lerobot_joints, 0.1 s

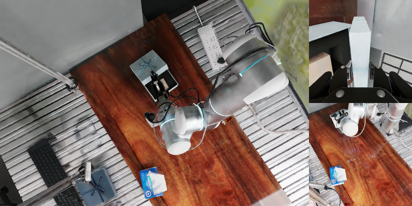R joints -5 -25 12 139 -66 23 65, 367 -259 119, -16 -82 -55, 6 -57 82, 32. Camera 488 -27 1503, -4 -8 -100, -88 47 0
{"j1.pos": -5.5, "j2.pos": -25.1, "j3.pos": 12.3, "j4.pos": 139.0, "j5.pos": -66.1, "j6.pos": 22.5, "j7.pos": 65.1, "grip.pos": 33}

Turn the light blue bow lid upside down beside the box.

{"j1.pos": -5.4, "j2.pos": -23.1, "j3.pos": 13.1, "j4.pos": 139.4, "j5.pos": -64.6, "j6.pos": 21.7, "j7.pos": 63.5, "grip.pos": 32}
